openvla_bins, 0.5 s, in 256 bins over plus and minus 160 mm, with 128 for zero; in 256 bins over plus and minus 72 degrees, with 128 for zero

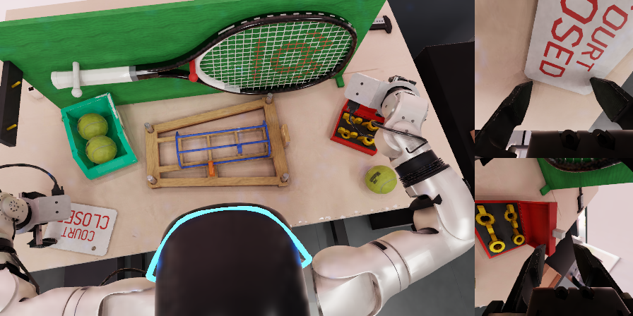R 321 -141 622, 28 -39 88, 25 -85 -46, 42. L -423 146 667, 1 32 95, 25 92 -31, 82. Camera 692, 0 -31 -95

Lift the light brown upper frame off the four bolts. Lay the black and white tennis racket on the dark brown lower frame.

128 128 128 127 128 128 132 133 119 131 128 139 162 255
